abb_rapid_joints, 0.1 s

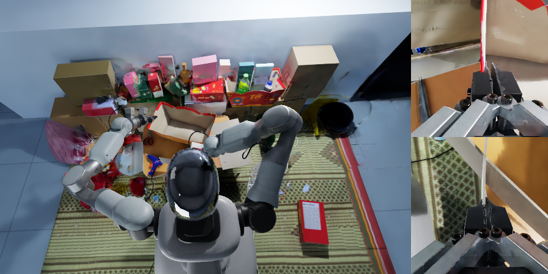R joints -124 -69 73 117 98 -22 2, 346 50 397, 7 41 -91, 99 -15 0, 2. L joints -5 -32 48 -76 -91 31 8, 675 271 408, 60 -44 -67, -34 -90 29, 3. Camera -105 -35 1599, 46 0 -89, -5 -100 -2
T_ROB_R: MoveAbsJ [-123.8,-69.2,73.1,117.0,98.3,-22.5,2.1], vmax, fine, tool0;
T_ROB_R: g_MoveTo 1.8;
T_ROB_L: MoveAbsJ [-5.2,-31.8,47.5,-75.5,-91.2,31.3,7.8], vmax, fine, tool0;
T_ROB_L: g_MoveTo 3.0;

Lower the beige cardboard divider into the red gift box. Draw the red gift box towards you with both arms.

T_ROB_R: MoveAbsJ [-119.4,-67.7,75.1,119.7,101.2,-24.9,1.1], vmax, fine, tool0;
T_ROB_R: g_MoveTo 0.0;
T_ROB_L: MoveAbsJ [-5.0,-31.8,47.4,-75.5,-91.1,31.3,7.8], vmax, fine, tool0;
T_ROB_L: g_MoveTo 0.0;
